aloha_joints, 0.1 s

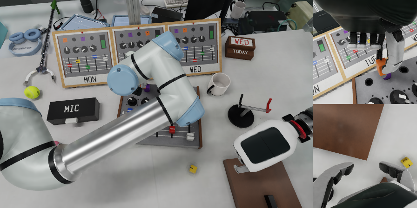R joints 45 -95 141 -200 -143 -147, 208 -320 149, 0 0 -100, -26 97 0, 46, tips 29 101 207, 30 160 208, 11 102 144, -14 105 142, -31 108 141. L joints -30 -167 -69 72 67 102, 604 5 130, -9 14 -99, 98 -17 -11, 25, tips -29 99 211, -31 139 211, -14 98 148, 10 103 143, 26 109 141. Camera 157 -4 779, 46 -5 -89, -12 -99 0
[-0.517, -2.909, -1.199, 1.265, 1.165, 1.774, 0.26, -0.029, 0.099, 0.211, -0.031, 0.139, 0.211, -0.014, 0.098, 0.148, 0.010, 0.103, 0.143, 0.026, 0.109, 0.141, 0.781, -1.653, 2.459, -3.493, -2.504, -2.570, 0.49, 0.029, 0.101, 0.207, 0.030, 0.160, 0.208, 0.011, 0.102, 0.144, -0.014, 0.105, 0.142, -0.031, 0.108, 0.141]

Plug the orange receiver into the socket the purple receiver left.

[-0.426, -3.034, -0.990, 1.086, 1.034, 1.741, 0.11, -0.029, 0.099, 0.211, -0.031, 0.139, 0.211, -0.015, 0.098, 0.148, 0.010, 0.103, 0.143, 0.026, 0.109, 0.141, 0.781, -1.653, 2.459, -3.493, -2.504, -2.570, 0.56, 0.028, 0.102, 0.207, 0.030, 0.159, 0.208, 0.011, 0.102, 0.144, -0.014, 0.105, 0.142, -0.031, 0.108, 0.141]
